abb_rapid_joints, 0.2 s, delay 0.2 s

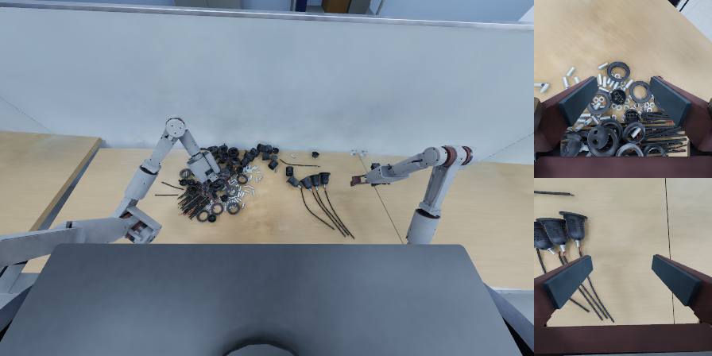R joints 113 -72 -82 -118 20 126 2, 447 -403 119, 27 -1 -96, 0 -100 1, 78. L joints -111 -83 126 -110 -54 121 73, 402 175 96, -37 -30 -88, -70 71 5, 70. Torso joints 553. Base. Head 0 60. Camera 117 -2 744, 50 -1 -87, 0 -100 1
T_ROB_R: MoveAbsJ [112.9,-71.8,-82.2,-117.5,20.4,125.7,1.6], vmax, fine, tool0;
T_ROB_R: g_MoveTo 78.2;
T_ROB_L: MoveAbsJ [-110.8,-83.3,125.7,-110.3,-54.0,121.3,73.2], vmax, fine, tool0;
T_ROB_L: g_MoveTo 70.2;
Set_torso [553.4];
Set_base [0.0,0.0,0.0];
Set_head [0.0,59.9];

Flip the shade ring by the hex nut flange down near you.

T_ROB_L: MoveAbsJ [-109.7,-83.3,127.3,-108.7,-54.4,118.6,81.0], vmax, fine, tool0;
T_ROB_L: g_MoveTo 69.7;
